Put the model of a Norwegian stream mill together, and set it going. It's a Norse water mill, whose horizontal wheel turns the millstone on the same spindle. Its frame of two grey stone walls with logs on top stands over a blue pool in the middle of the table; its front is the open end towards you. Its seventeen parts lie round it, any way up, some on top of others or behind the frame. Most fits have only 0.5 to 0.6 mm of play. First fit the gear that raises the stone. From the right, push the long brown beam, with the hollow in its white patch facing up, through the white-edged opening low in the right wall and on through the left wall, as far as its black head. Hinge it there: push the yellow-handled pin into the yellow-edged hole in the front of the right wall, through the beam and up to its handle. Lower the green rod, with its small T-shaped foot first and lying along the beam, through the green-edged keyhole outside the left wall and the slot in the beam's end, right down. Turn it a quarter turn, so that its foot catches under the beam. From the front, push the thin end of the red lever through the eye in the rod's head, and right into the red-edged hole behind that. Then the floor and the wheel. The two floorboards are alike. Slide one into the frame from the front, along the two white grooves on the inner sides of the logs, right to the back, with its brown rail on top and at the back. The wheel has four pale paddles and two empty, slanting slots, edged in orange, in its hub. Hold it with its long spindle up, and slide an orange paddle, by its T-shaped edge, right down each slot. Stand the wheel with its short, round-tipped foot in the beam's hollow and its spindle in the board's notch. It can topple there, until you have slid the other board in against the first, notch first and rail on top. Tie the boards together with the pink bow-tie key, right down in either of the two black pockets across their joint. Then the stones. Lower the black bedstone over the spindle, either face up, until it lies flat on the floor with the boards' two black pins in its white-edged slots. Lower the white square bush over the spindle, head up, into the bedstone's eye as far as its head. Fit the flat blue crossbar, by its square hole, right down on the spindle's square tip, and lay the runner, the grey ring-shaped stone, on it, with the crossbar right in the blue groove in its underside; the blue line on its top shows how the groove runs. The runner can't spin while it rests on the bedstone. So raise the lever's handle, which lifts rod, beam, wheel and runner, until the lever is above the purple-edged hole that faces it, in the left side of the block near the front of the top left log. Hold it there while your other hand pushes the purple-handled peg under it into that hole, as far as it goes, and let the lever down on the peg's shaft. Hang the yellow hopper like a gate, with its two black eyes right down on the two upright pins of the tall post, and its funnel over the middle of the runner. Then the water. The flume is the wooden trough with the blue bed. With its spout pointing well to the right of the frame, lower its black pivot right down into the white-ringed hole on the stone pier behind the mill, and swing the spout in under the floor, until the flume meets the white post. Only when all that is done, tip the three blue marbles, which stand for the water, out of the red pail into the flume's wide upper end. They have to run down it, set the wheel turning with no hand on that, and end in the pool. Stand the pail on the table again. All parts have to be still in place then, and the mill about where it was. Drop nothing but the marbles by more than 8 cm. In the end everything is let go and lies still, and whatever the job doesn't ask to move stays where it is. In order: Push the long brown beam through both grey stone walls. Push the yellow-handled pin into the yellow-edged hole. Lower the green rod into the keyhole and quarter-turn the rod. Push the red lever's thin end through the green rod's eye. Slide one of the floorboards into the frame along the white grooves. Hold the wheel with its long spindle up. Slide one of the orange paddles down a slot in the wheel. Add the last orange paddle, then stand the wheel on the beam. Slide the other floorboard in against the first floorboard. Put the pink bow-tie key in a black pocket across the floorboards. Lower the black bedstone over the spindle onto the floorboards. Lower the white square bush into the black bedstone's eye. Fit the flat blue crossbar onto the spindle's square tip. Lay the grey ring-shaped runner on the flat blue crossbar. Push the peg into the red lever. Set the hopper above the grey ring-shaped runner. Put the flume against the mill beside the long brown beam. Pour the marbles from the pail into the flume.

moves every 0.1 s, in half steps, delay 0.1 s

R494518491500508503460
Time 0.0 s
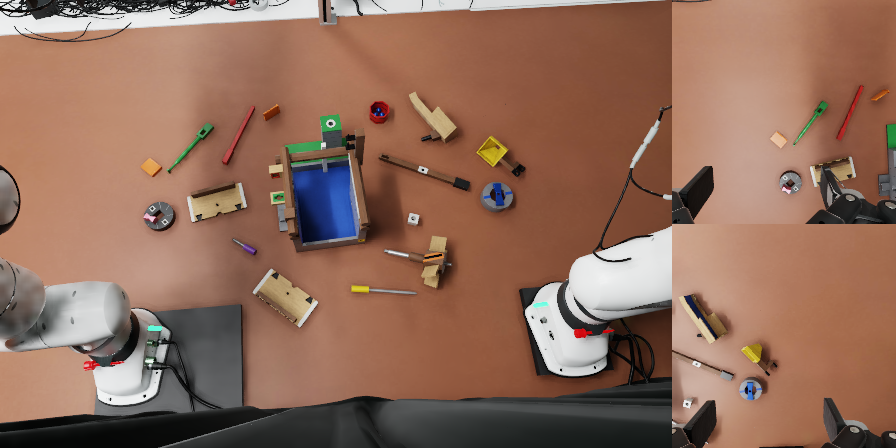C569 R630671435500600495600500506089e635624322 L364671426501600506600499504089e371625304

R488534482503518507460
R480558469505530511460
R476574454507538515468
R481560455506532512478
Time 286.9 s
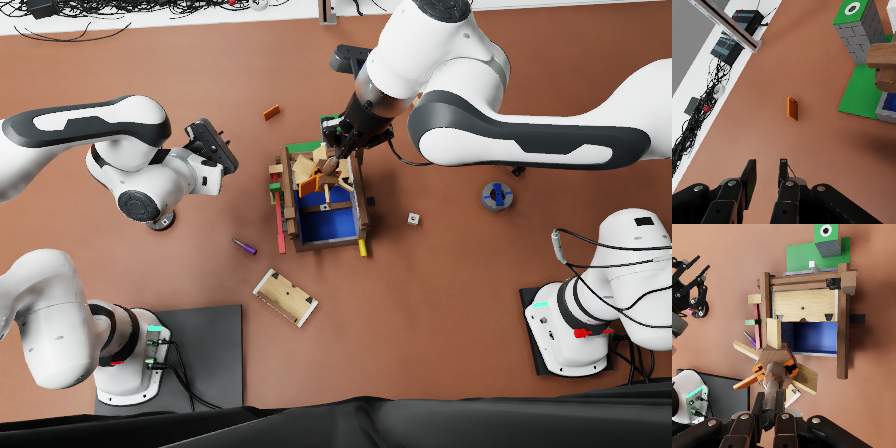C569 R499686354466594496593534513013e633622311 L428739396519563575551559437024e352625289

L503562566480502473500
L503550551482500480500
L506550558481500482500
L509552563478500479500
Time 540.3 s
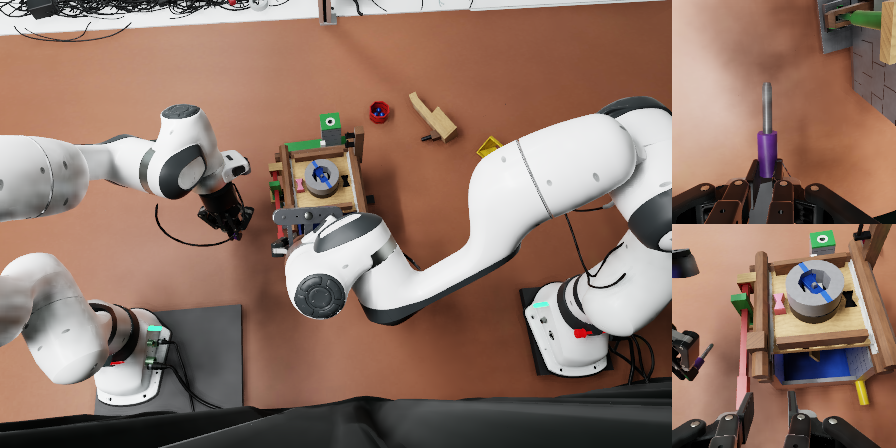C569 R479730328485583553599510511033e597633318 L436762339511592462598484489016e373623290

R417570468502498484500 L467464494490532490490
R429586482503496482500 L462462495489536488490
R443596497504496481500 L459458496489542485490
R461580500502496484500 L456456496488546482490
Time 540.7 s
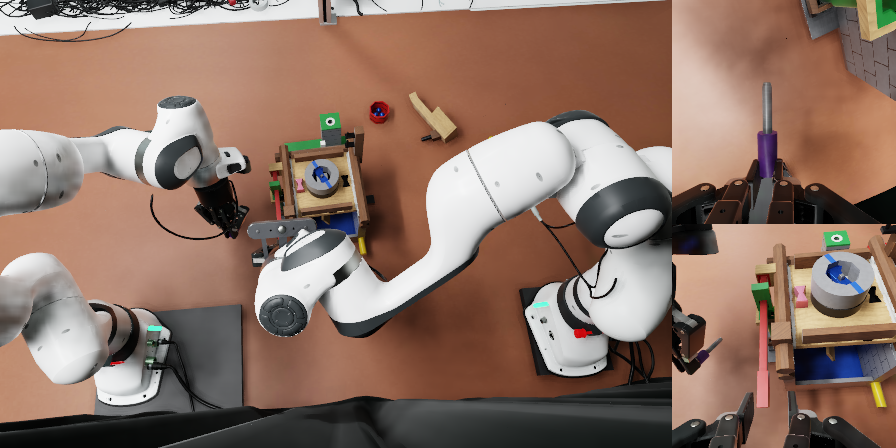C569 R470737327490581558599504511033e585642321 L434759339511590458594476474016e372623290

R473560493496496488500 L455454498487548481490e495500494
R480538486494496491500 L455454498486550478490e497500498
R485524482496496492500 L456456500486550478490
R489518480497494493500 L460458501486550478490
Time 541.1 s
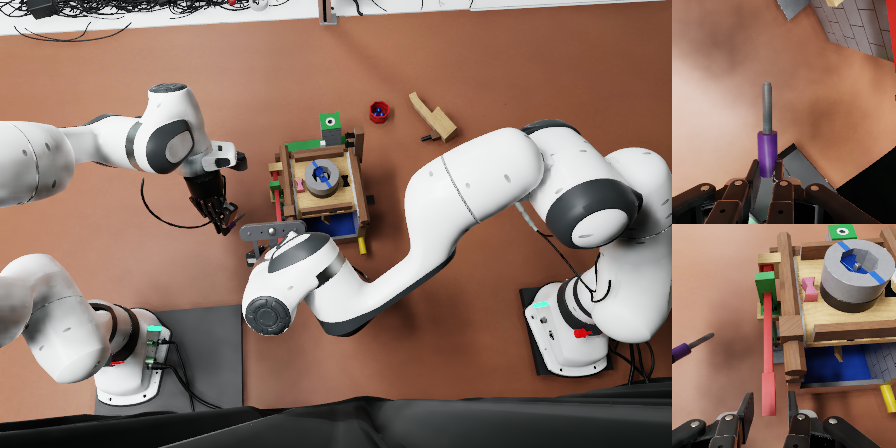C569 R467743329493581558600502510033e579648322 L430754340512586451582464455016e371623291

R492522480496494492500 L463458503486548478490
R494524481496494492500 L474462506486548478490
R496520488497496493500 L484464508485548477490
R500512493 L499472509485548477490
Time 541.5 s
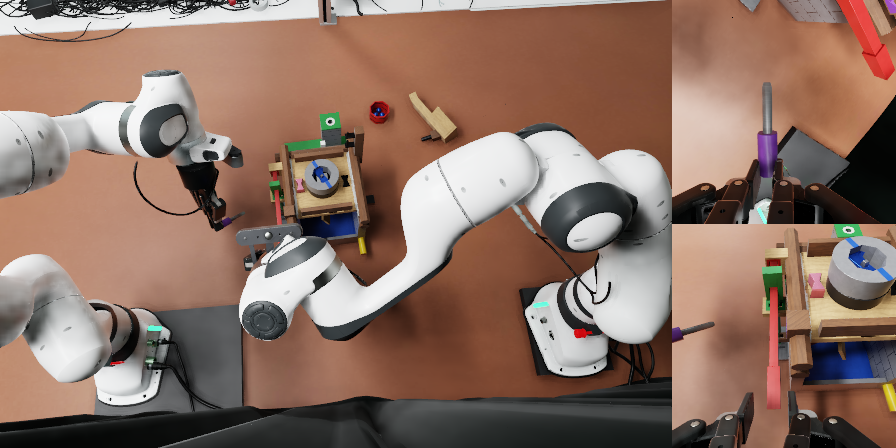C569 R465744327493581558599499513033e578649321 L427749341512583445563451439016e372623292

R502504497 L513478506483546476490
L524484505481546475490
R504496501 L530486502481544472490
R504496501 L532488500481544472490
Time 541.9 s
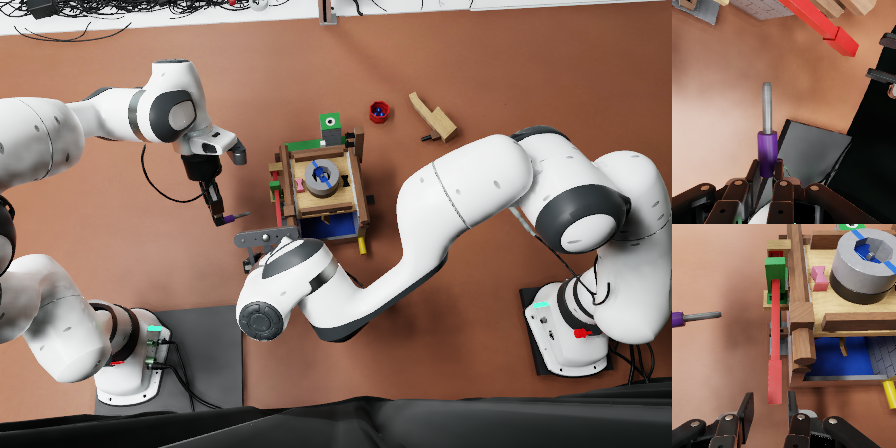C569 R465746326494582557599498513033e577651321 L430746343510579439539441429016e377624297

R504498501 L532490500480542469490
R503496502 L529488501483534476490
R503496502 L526488501486524485490
R503496502 L522486501487516491490
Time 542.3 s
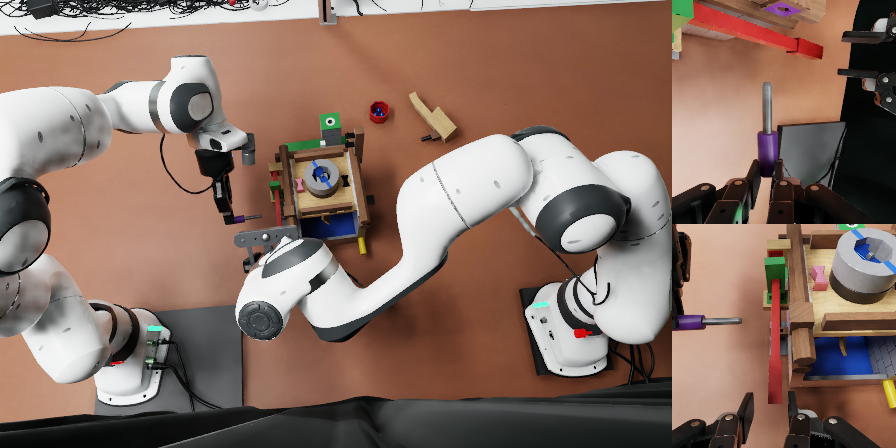C569 R465746326494582557599498513033e577651321 L436747344509574434515433427016e385626303

R503496502 L512486496489510495490
R503496502 L509484494491506499490
R503498502 L509484491492504501490
R504498501 L511482491492502501490
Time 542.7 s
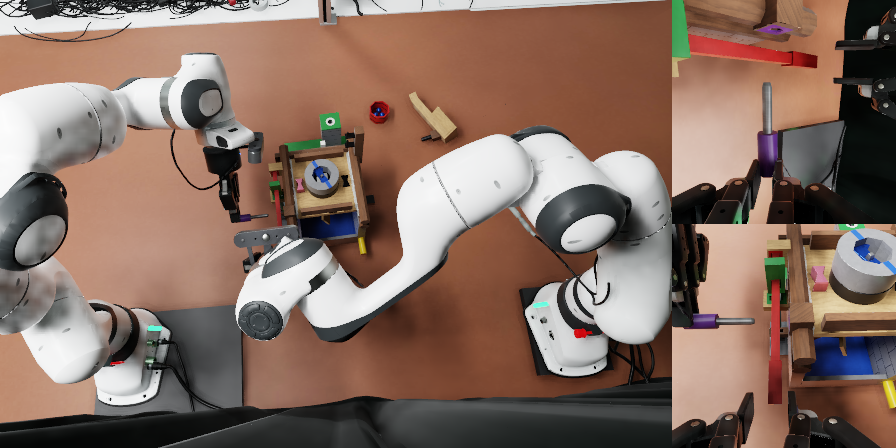C569 R465746326494582557599498513033e577651321 L439747345508573432509432428016e388627305

L514484490492502501490
L511484491490502503490
R504500501 L504486491490502503490
L500486490492500504490
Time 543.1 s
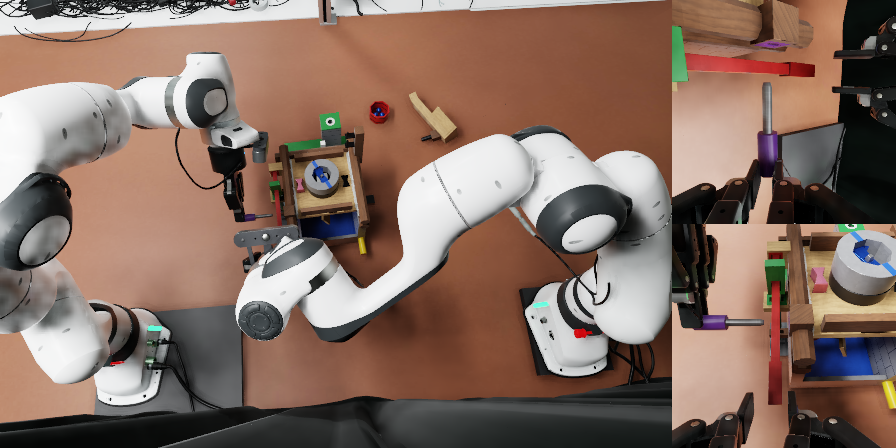C569 R465745327494582557599498513033e577650321 L441747345508573432508432428016e389627306

L497486490492500504490
L495484489492500504490
L495484489492500504490
L496486492493500503490
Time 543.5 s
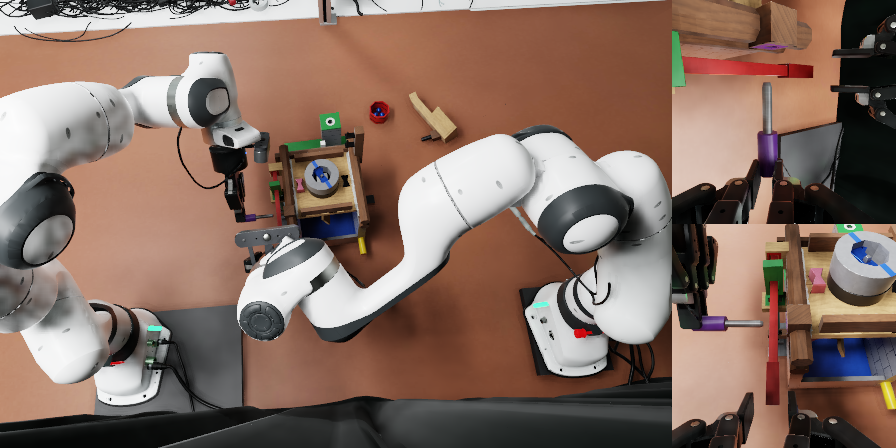C569 R466745327494582558599498513033e577650321 L442746345508572431508431428016e390628306

L497492498
L496496499
hold
hold
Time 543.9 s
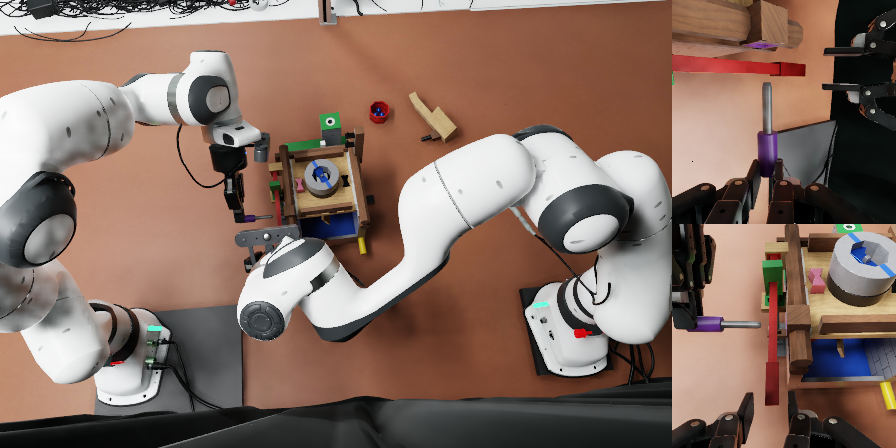C569 R466745327494582558599498513033e577650321 L441745344507570429509429430016e390628306

hold
hold
hold
hold
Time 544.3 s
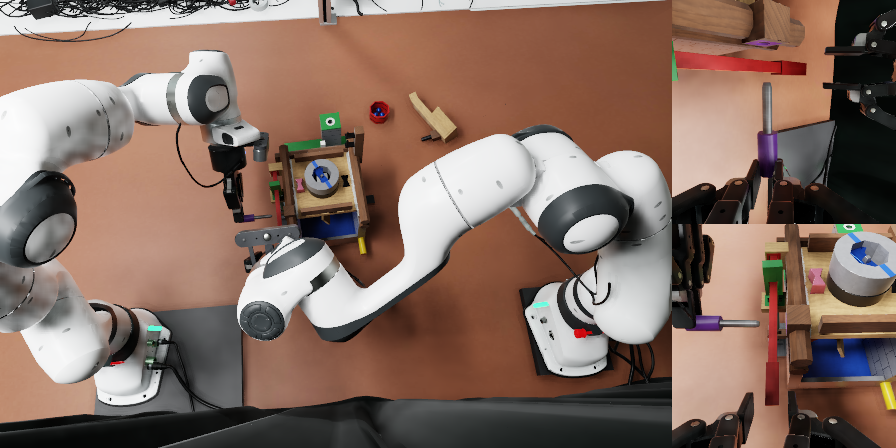C569 R466745327494582558599498513033e577650321 L441745344507570429509429430016e390628306

R498510499
R500516500503500502500
R498524506
R495528511
R488530516
R486530517
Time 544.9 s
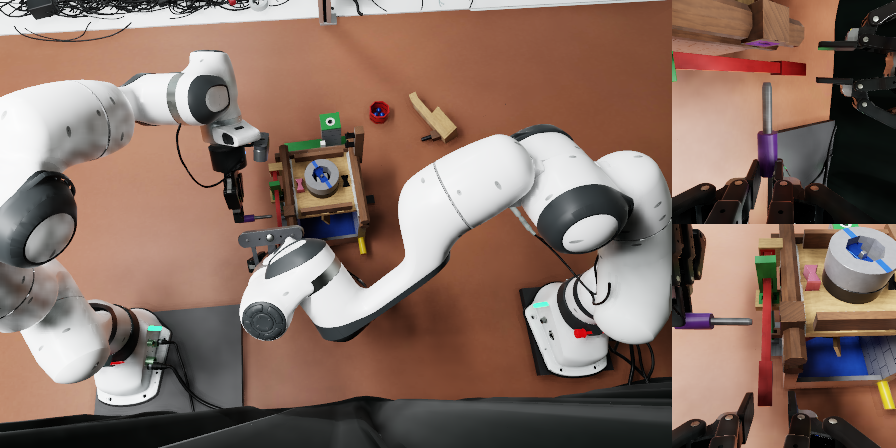C569 R467747328496581558599497512033e577650321 L441745344507570429509429430016e390628306

R481532516
R481532513
R480530511
R481528509
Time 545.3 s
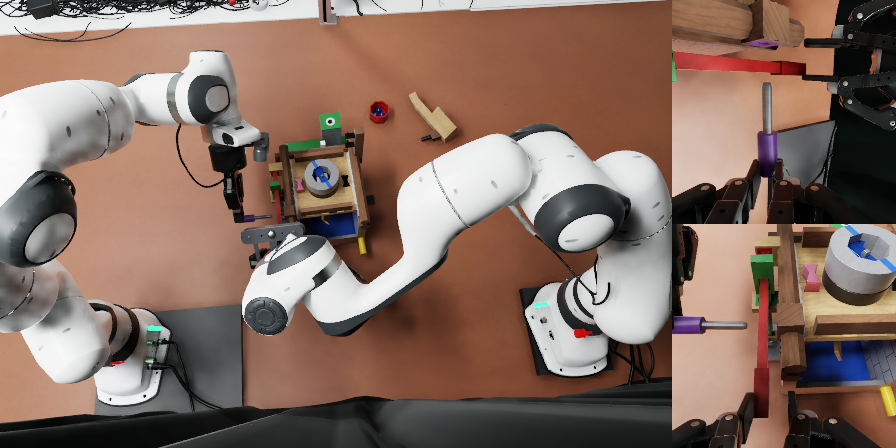C569 R468750330496581558599497512033e577651322 L441745344507570429509429430016e390628306

R480526508
R480526508
R480526508
R481522506
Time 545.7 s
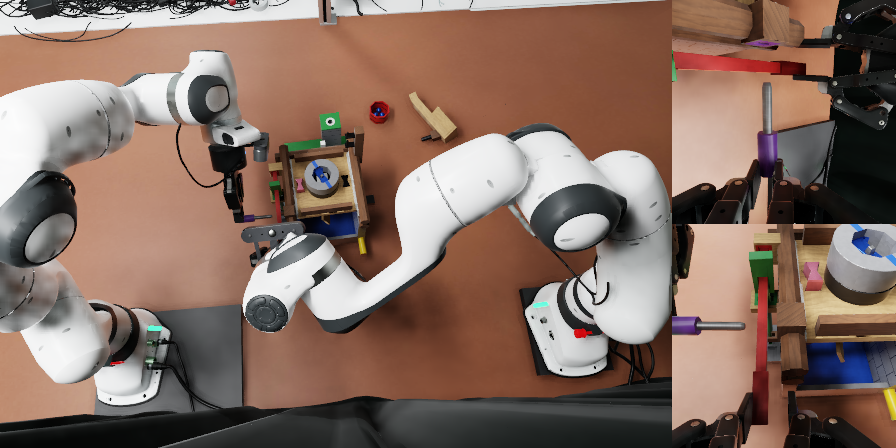C569 R467752332496581558599497512033e577651322 L441745344507570429509429430016e390628306

R482520502
R482516502
R481514499
R481514499
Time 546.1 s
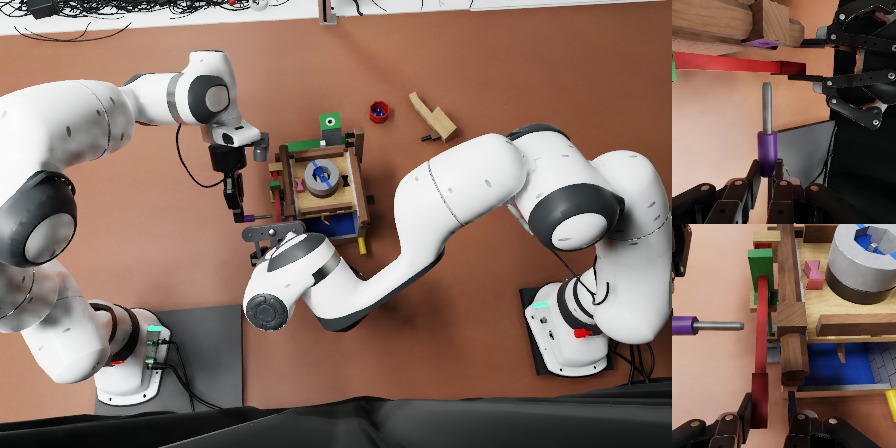C569 R467753332496581558599497512033e576652323 L441745344507570429509429430016e390628306

R481514499
R486512500
R488510499
R493504500
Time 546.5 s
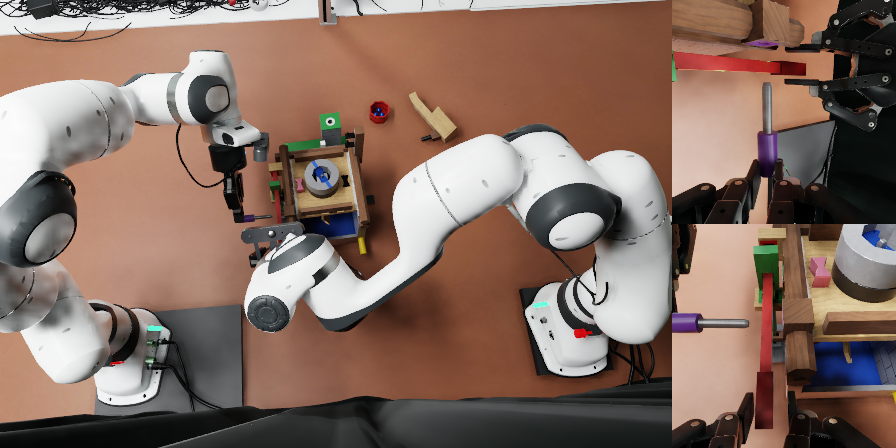C569 R466754332494581559599498513033e576653323 L441745344507570429509429430016e390628306

R493498500
R494496501
R496496499
hold
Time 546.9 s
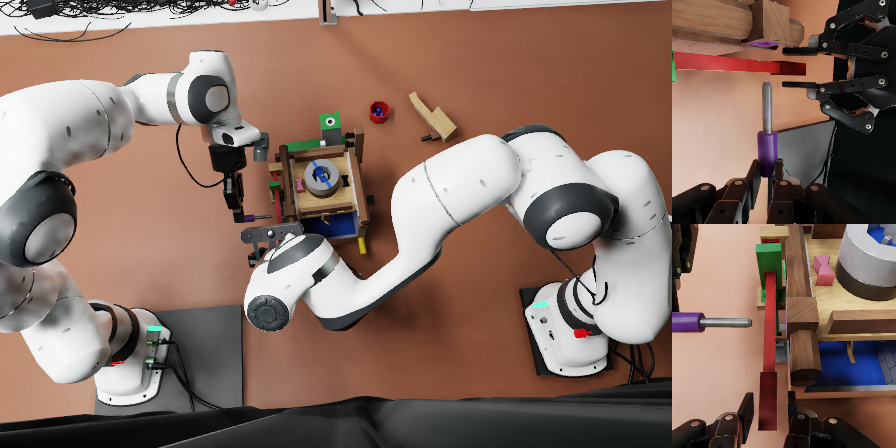C569 R465755332493581559599499513033e575653323 L441745344507570429509429430016e390628306

hold
hold
R501502498
R502502501
hold
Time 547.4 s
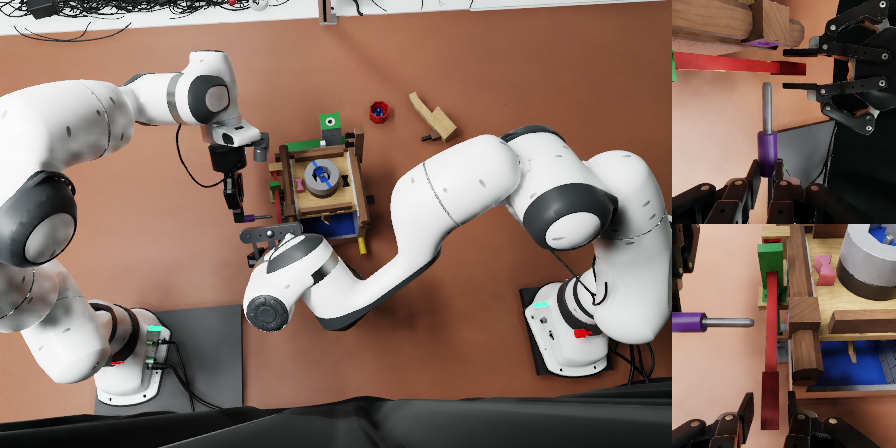C569 R465755332493581559599499513033e575653323 L441745344507570429509429430016e390628306

hold
R500500503500500500468
R500500503500500500468
R500500503500500500471
R500500503500500500482
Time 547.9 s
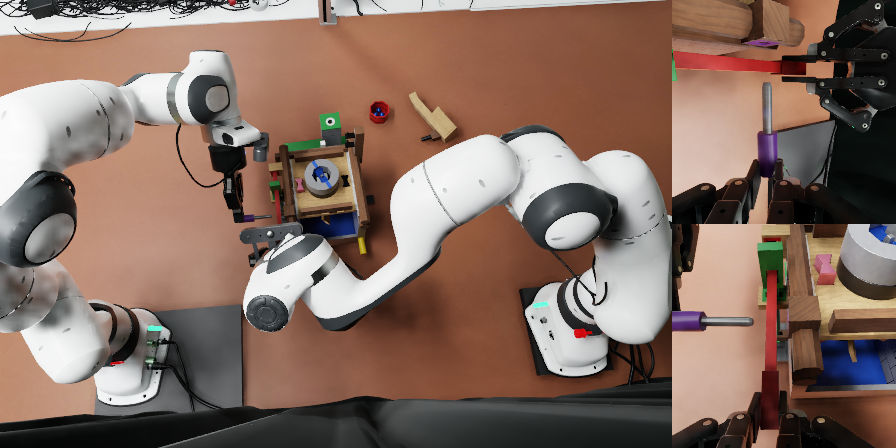C569 R465755332493581559599499513017e575654323 L441745344507570429509429430016e390628306

R500500503500500500486
R500500503500500500486
R500500503500500500486
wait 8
R502498501498500499490
R502494501496500499490
R502492501493498500490
R502488501488498499490
R504482501487498498490
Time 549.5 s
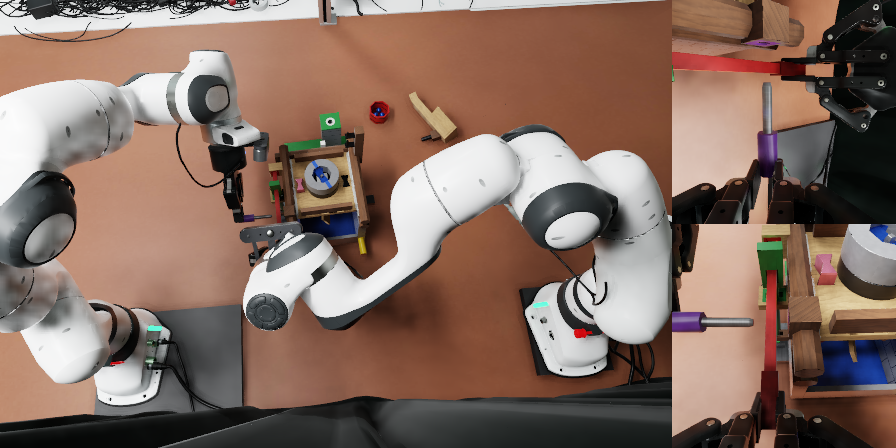C569 R465755332493581558599499513015e575653324 L441745344507570429509429430016e390628306

R506478502484496498490
R507472497482496497490
R508466499481496499490
R510462500482498497490
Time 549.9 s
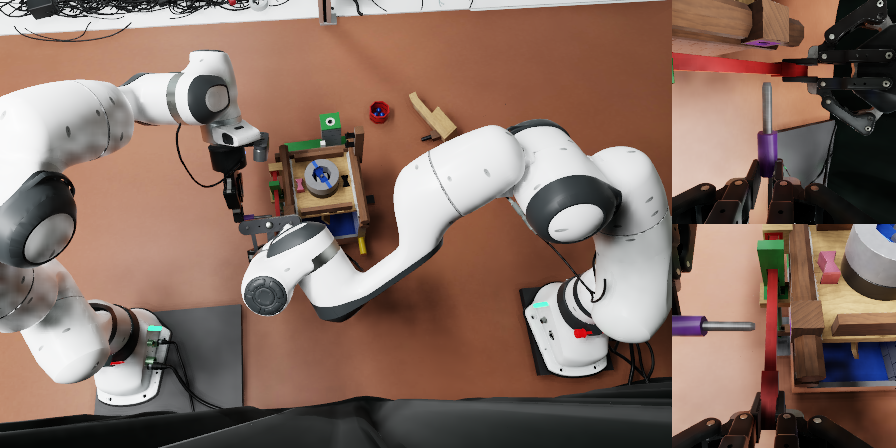C569 R464754333493586551599500513015e577653326 L441745344507570429509429430016e390628306

R509460501482498497490
R509462501485498497490
R508464503487498498490
R508466503487498498490
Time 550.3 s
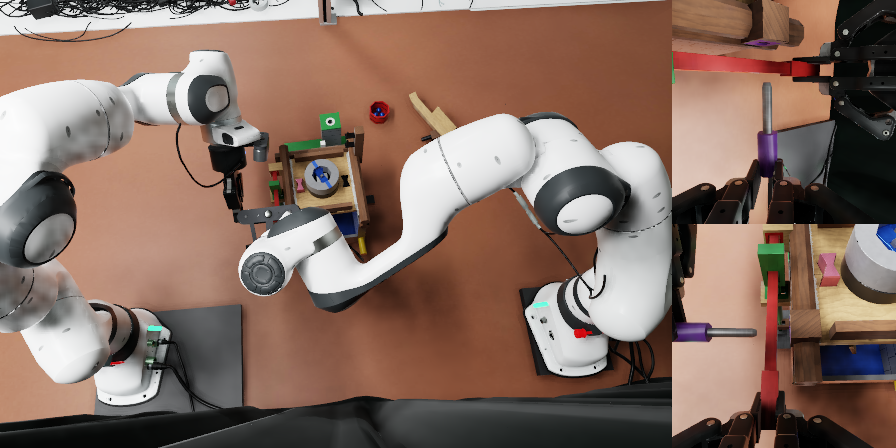C569 R464750332494590543599500514015e579651328 L441745344507570429509429430016e390628306

R507468505488498496490
R507466505488498496490
R505466506490500498490
R507466507490500498490
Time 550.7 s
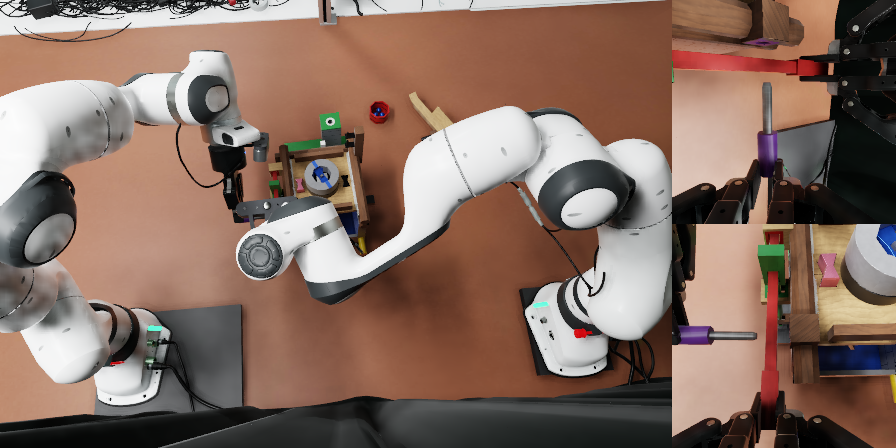C569 R465748332494593537599500514015e581650329 L441745344507570429509429430016e390628306

R507466507492500497490
R507468507492498497490
R507470507494498498490
R507470510494498498490
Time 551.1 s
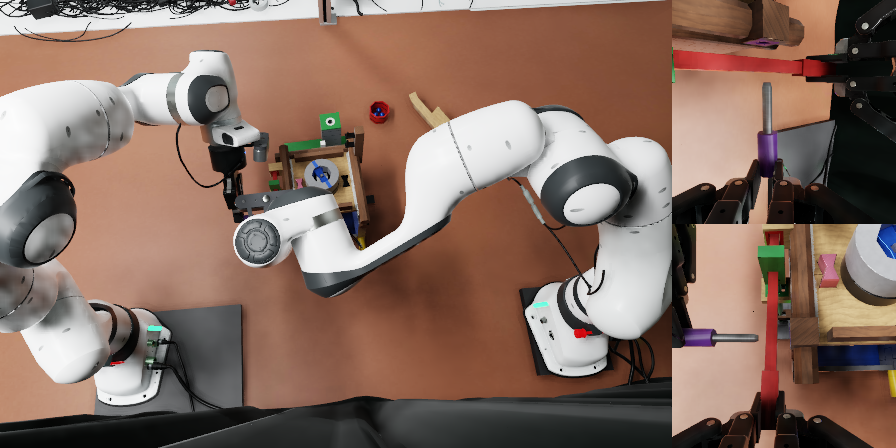C569 R464745332495595532599501514015e582650330 L441745344507570429509429430016e390628306

R507470510495498497490
R507470510495500497490
R507470510495500497490
R507472510
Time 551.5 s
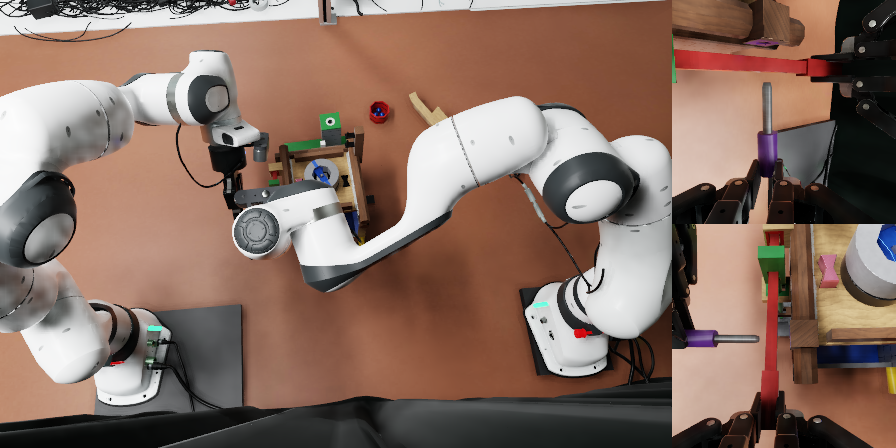C569 R464744332495596529599501514015e582650331 L441745344507570429509429430016e390628306

R507474510
R507476510
R507478510
R507478510
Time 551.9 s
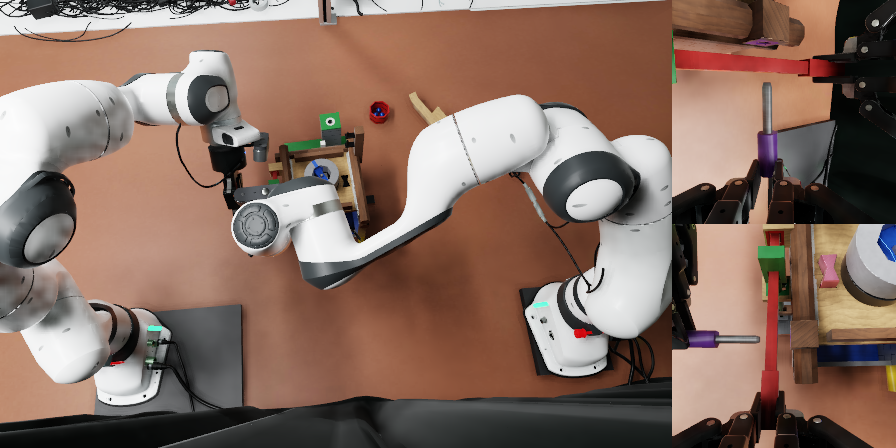C569 R464743332495596527599501514015e583650332 L441745344507570429509429430016e390628306

R507478510
R507480510
R509484509
R509490509
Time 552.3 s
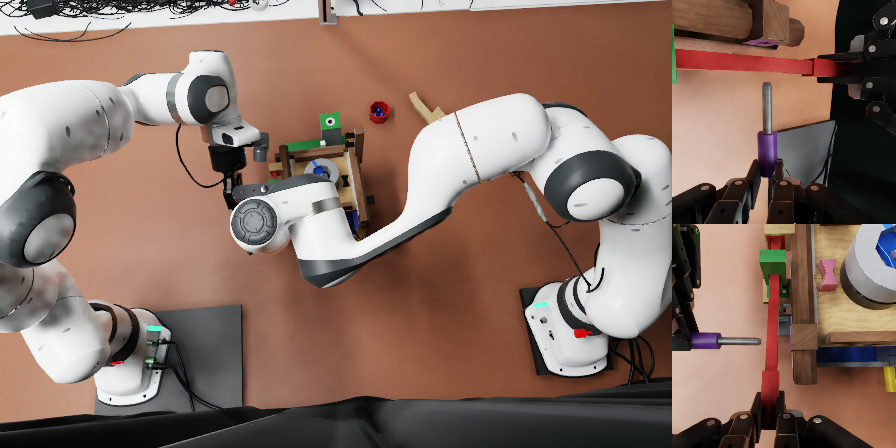C569 R464741333495596527599501514015e583649332 L441745344507570429509429430016e390628306

R508498506
R507502505
R508504503
R508504503
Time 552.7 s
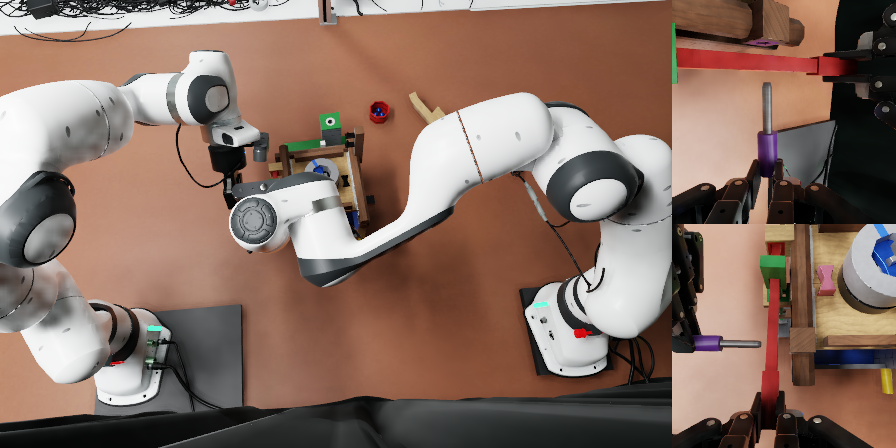C569 R465740333496596528599500515015e583649331 L441745344507570429509429430016e390628306

R508504503
R506504502
R506504502
R505504503
R505504503
R505504503
R505504503
R505504503 L504500501
R503504502 L509500501
R503504502 L516500502501498498490
R503504502 L522500503
R503504502 L527498504500496497490
R503504502 L528498505500494497490
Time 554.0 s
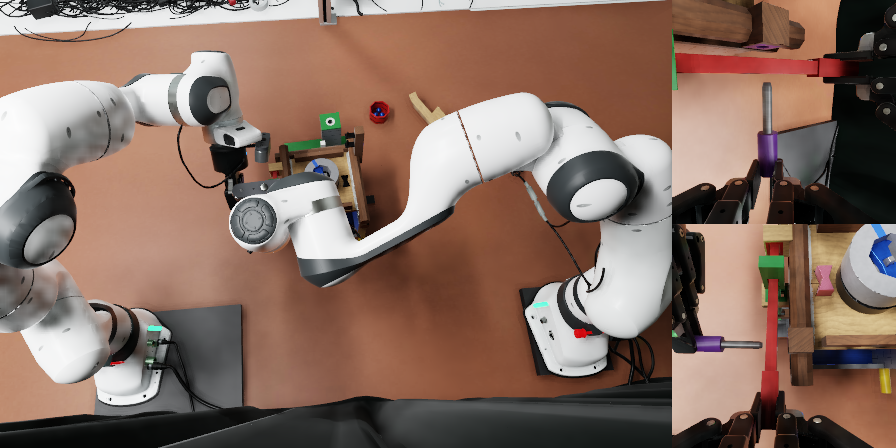C569 R465740333496596528599500515015e583649331 L442745344507571430508430429016e390628306

R503504502 L528496505498494499490
R503504502 L529496508498494499490
R503504502 L530496506497494498490
R503504502 L533496509497494498490
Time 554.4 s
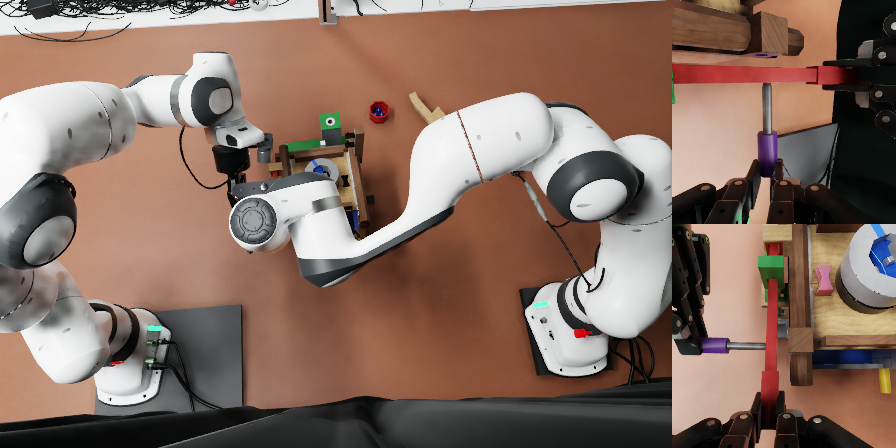C569 R465740333496596528599500515015e583649331 L444745344507571430508430429016e390628306

R503504502 L532496510498494499490
R503504502 L529498511
R503504502 L525500510
R503504502 L520500509
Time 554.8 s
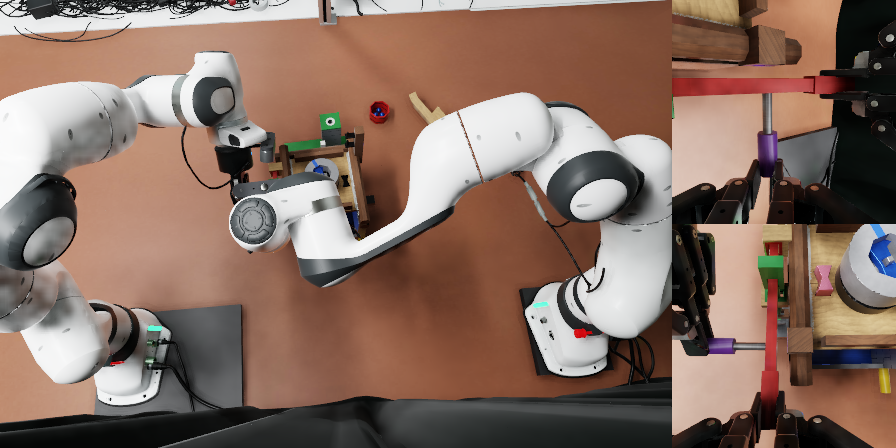C569 R465740333496596528599500515015e583649331 L445745344508572431509430429016e391628306

R503504502 L520500509
R503504502 L519500508
R502504501 L516502509
R502504501 L510504507
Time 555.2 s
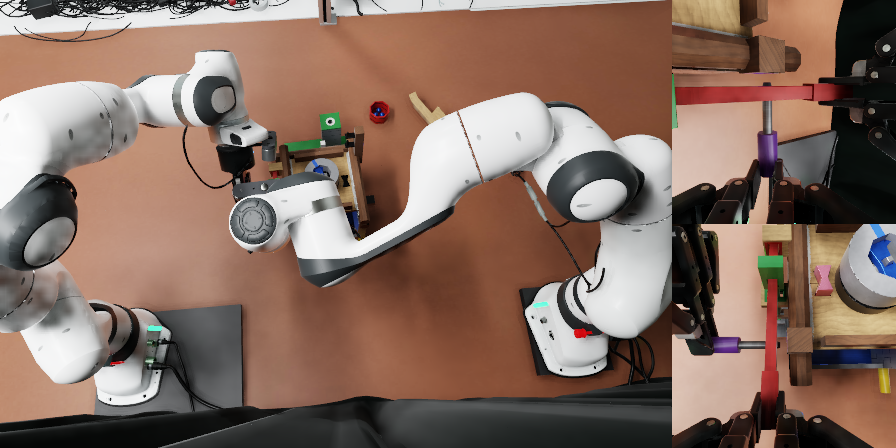C569 R465740333496596528599500515015e583649331 L447745344510572431509430429016e391628306

R502504501 L505504503
R500504503
R500504503
R500504503 L497496498
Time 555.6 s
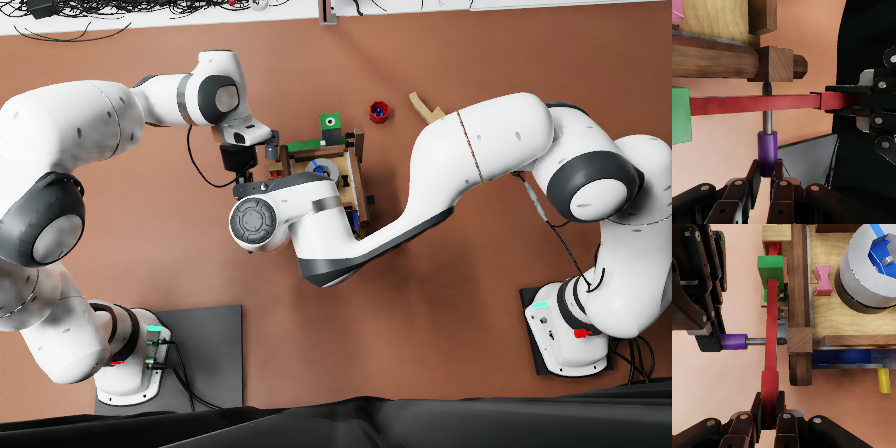C569 R465740333496596528599500515015e583649331 L448746345510571431510430429016e393629307

R500504503 L497494498
R500504503 L497494498
R500504503 L495494497
R500504503 L497494498
R500504503 L497496498
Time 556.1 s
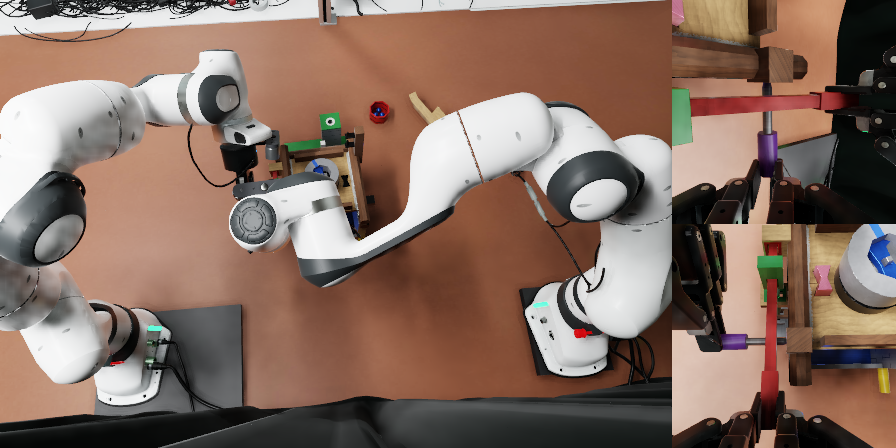C569 R465740333496596528599500514015e583649331 L448746345510571430510430430016e393629307

R500504503 L498496499
R500504503
R500504503
R500504503 L498498499
R500504503 L498500499
R500504503
R500504503
R500504503
R500504503
R500504503
R500504503
R500504503
R500504503
R499504502
R499504502
R499504502
R499504502
R499504502
R499504502 L500502497
R499504502 L498504496
R499504502 L500502497
R499504502
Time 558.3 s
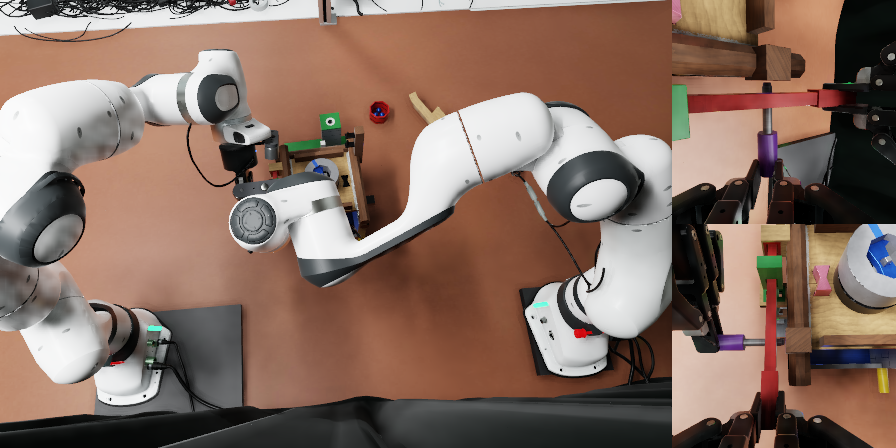C569 R465740333497596528599499514015e583649331 L448745345510571430510429430016e393629307

R499504502
R499504502
R499504502
R499504502
R499504502
R499504502
R499504502
R499504502
R499504502
R499504502
R499504502
R499504502 L503502502
R499504502 L505504503
R499504502 L508504503
R499504502 L509504504
R499504502 L511504505
R499504502 L513504506
R499504502 L514504508
R499504502 L515504506
R499504502 L514504508
R499504502 L514504508
R499504502 L514504508
R499504502 L514504508
R499504502 L514504508
R499504502 L514504508
R499504502 L514504508
R499504502 L514504508
R499504502 L514504508
R499502502 L514504508
R499502502 L514504508
R499502502 L514504508
R499502502 L514504508
R498502503 L511502508
R498502503 L508502506
R498502503 L505500503
R498502503 L500498503
R498502503 L496498499
R498502503 L491496499500500500490
R498502503 L491496499
R498502503 L491496499
R496502502 L491496499
R496502502 L491496499
R496502502 L491496499
R496502502 L491496499
R498502503 L491496499
R496502502 L490496498
R496502502 L491496496
R496502502 L491498496
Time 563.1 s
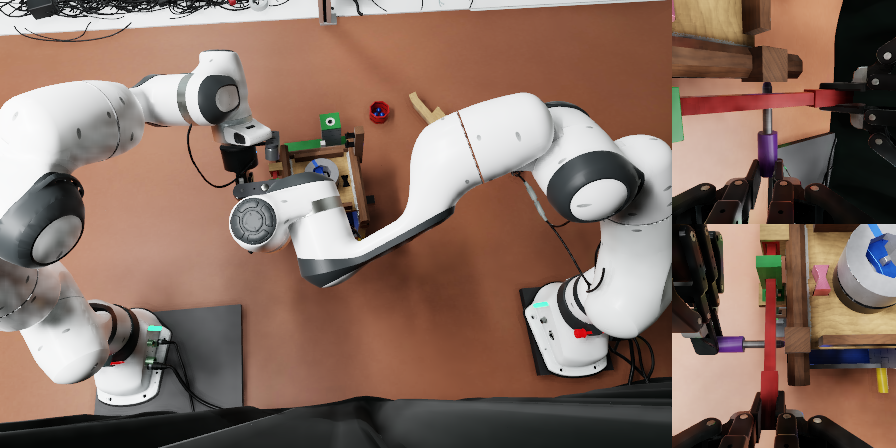C569 R466740333497596528599499514015e583649331 L448745345510571430509429430016e392629307

R496502502 L492500494
R496502502 L493502493
R498502503 L493502495
R496502502 L495500497
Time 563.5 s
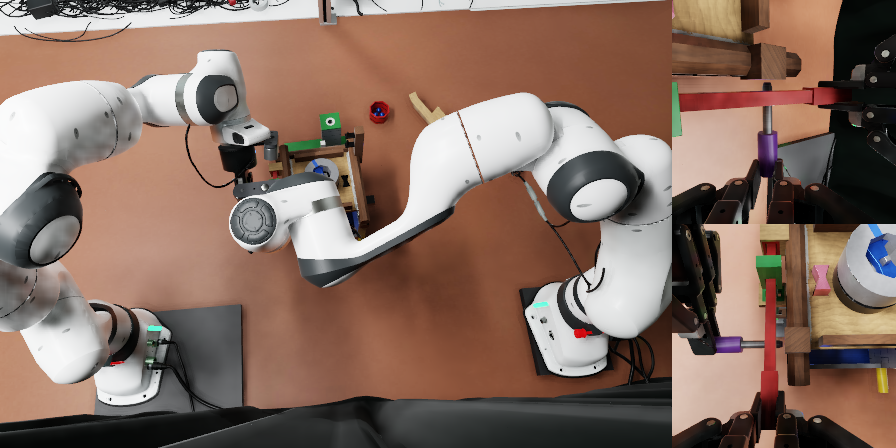C569 R466740333497596528599499514015e583649331 L448745344510571430510429430016e392628307

R496502502 L496500499
R496502502
R496502502
R496502502
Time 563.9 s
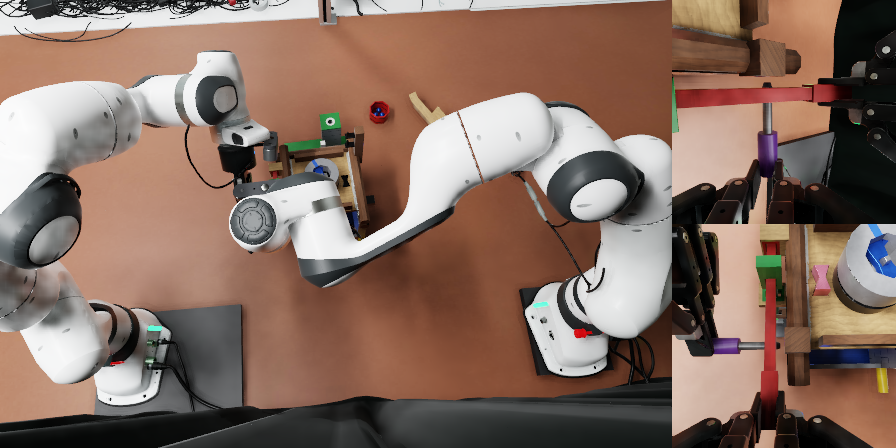C569 R466740333497596528599499514015e583649331 L447745344510571430510429430016e392628307

hold
R496502502
L502500501
R496502502 L503502502
L504502505
R496502502 L507502507498498499490
R496502502 L507502507
R496502502 L507502507
L507502507
L507502507
R496502502 L507502507
R496502502 L507502507
L508502506
L507502505
R496502502 L505502503
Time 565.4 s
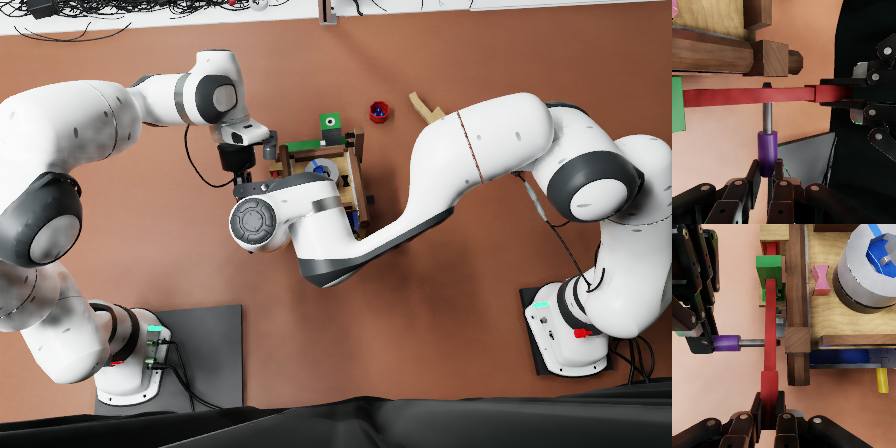C569 R466740333497596528599499514015e583649331 L447745345510571430510429430016e392629307

R496502502
hold
R496502502
L498498496
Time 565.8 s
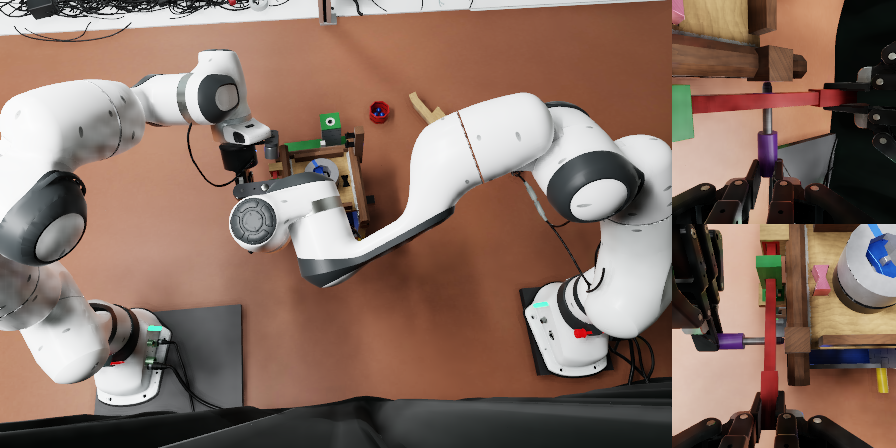C569 R466740333497596528599499514015e583649331 L448746345510570430510429430016e393629308

L498496496
L498496496
R496502502 L498496496
hold
R496502502
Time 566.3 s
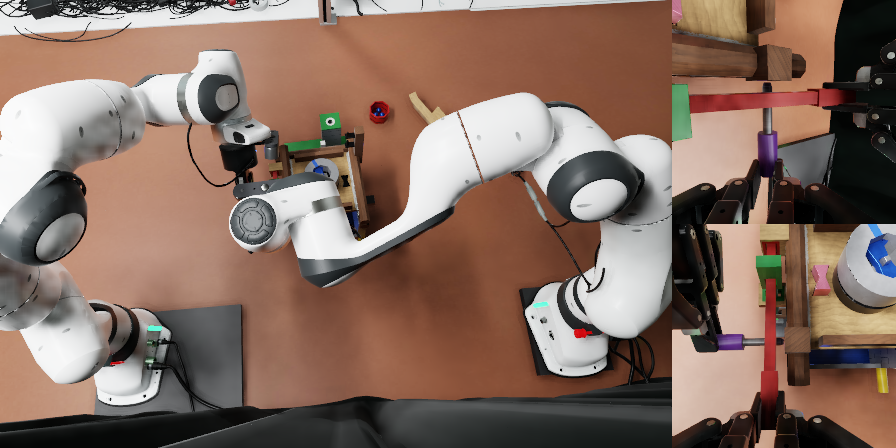C569 R466740333497596528599499514015e583649331 L448745345510570429510429431016e393629308

hold
L502498501
R496502502 L504498501
L506498502
L507498500
L509500501
R496502502 L510500500
R496502502 L512500501
L514500500
R496502502 L514500500
R496502502 L514500500
R496502502 L514500500
L514500500
R496502502 L514500500
R496502502 L513500502
L512500501
